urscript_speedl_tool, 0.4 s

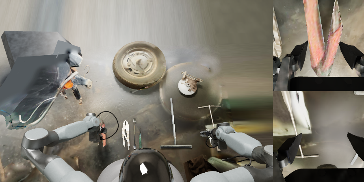R 496 1483 272, -2 98 18, -100 -1 -6, 85. L -250 1507 276, 5 100 0, -100 5 -6, 61. Camera 1612, 0 93 37, 100 0 0

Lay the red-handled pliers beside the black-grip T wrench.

speedl(in_tool([-0.003, -0.073, 0.002, 0.00, 0.03, -0.01]), a=5) # right
rq_move(19) # right
speedl(in_tool([-0.033, -0.143, 0.013, 0.03, 0.00, 0.05]), a=5) # left
rq_move(198) # left
